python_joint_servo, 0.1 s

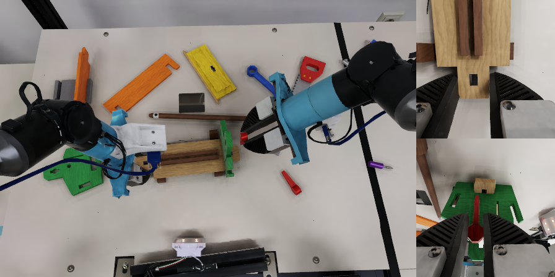R joints 2 100 -64 42 67 64, 297 -118 92, -5 61 -79, -99 -14 -5, 15. L joints -25 100 -56 -19 46 73, 269 100 18, 1 -25 -97, -100 -8 2, 32. Camera 105 -31 619, 34 -1 -94, -3 -100 0
right.servo_j([0.030, 1.739, -1.111, 0.728, 1.164, 1.113])
right.gripper.move(0.015)
left.servo_j([-0.444, 1.748, -0.985, -0.327, 0.806, 1.279])
left.gripper.move(0.032)

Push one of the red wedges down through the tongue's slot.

right.servo_j([0.017, 1.739, -1.079, 0.788, 1.168, 1.079])
right.gripper.move(0.000)
left.gripper.move(0.000)
